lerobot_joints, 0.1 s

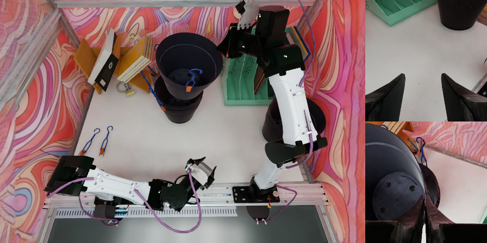R joints 16 102 134 -49 -17 8, 432 -122 443, 80 53 -29, 49 -85 -21, 2. L joints -99 81 39 40 -56 0, 80 -80 215, 73 -68 -2, -68 -73 -3, 48. Camera -111 15 849, 50 0 -86, -1 -100 -1
{"right_j1.pos": 16.2, "right_j2.pos": 102.2, "right_j3.pos": 134.4, "right_j4.pos": -49.4, "right_j5.pos": -16.8, "right_j6.pos": 8.1, "right_grip.pos": 2, "left_j1.pos": -99.1, "left_j2.pos": 81.2, "left_j3.pos": 39.3, "left_j4.pos": 40.1, "left_j5.pos": -56.5, "left_j6.pos": 0.3, "left_grip.pos": 51}

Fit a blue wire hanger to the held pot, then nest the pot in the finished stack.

{"right_j1.pos": 18.4, "right_j2.pos": 103.8, "right_j3.pos": 134.5, "right_j4.pos": -42.7, "right_j5.pos": -14.6, "right_j6.pos": 8.6, "right_grip.pos": 0, "left_j1.pos": -99.1, "left_j2.pos": 81.2, "left_j3.pos": 39.3, "left_j4.pos": 40.2, "left_j5.pos": -56.4, "left_j6.pos": 0.3, "left_grip.pos": 52}
